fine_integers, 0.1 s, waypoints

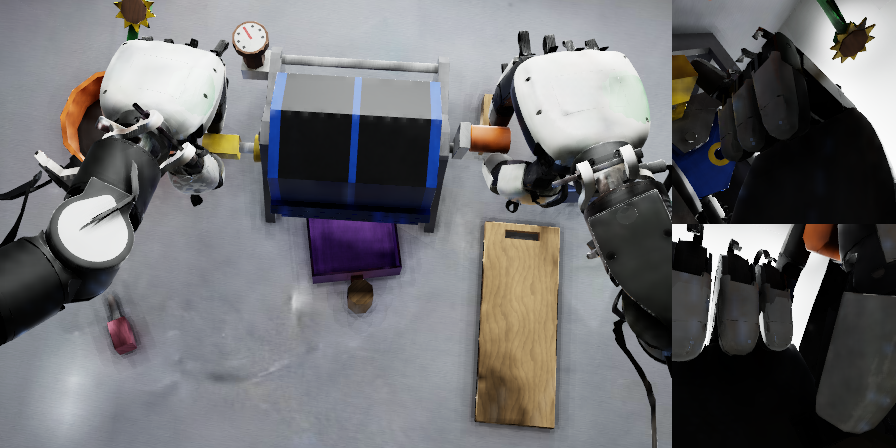R 526 -83 151, 11 76 -65, -98 -2 -19, 19, tips 44 96 67, 46 50 72, 27 74 5, 40 74 -9, 51 73 -27. L 519 170 81, 6 -67 -74, 100 3 5, 17, tips 36 -94 68, 35 -50 69, 12 -75 5, 24 -76 -10, 38 -78 -26. Camera 229 24 890, 27 3 -96, 11 -99 0
52554,-8289,15051,-17501,15680,6046,1929,4420,9593,6692,4552,5006,7235,2686,7437,456,4022,7422,-893,5132,7293,-2704,51948,16970,8144,17653,17852,-6267,1680,3595,-9386,6763,3486,-4980,6924,1230,-7462,490,2417,-7644,-966,3800,-7754,-2590

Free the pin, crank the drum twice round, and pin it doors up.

49310,-8558,13095,-17391,15625,6296,0,4418,9589,6691,4552,5013,7233,2684,7436,453,4017,7421,-898,5134,7293,-2702,51940,17017,8163,17660,17804,-6324,0,3593,-9401,6769,3486,-4974,6926,1229,-7462,489,2416,-7644,-967,3800,-7754,-2591
